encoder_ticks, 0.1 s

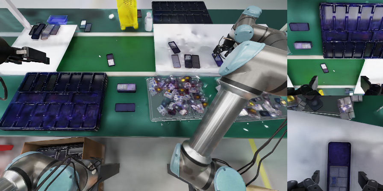R joints 62 -45 62 -107 -90 -36, 747 -548 86, 0 0 -100, -14 99 0, 80. L joints 73 -126 111 -103 -81 -15, 374 370 436, 49 1 -87, -1 100 0, 88. Camera 77 2 762, 46 0 -89, 0 -100 0
2758,1541,2755,827,1023,1642,80,2876,613,3308,879,1123,1872,88

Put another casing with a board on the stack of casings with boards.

2755,1540,2787,795,1023,1638,80,2876,613,3308,879,1123,1872,88
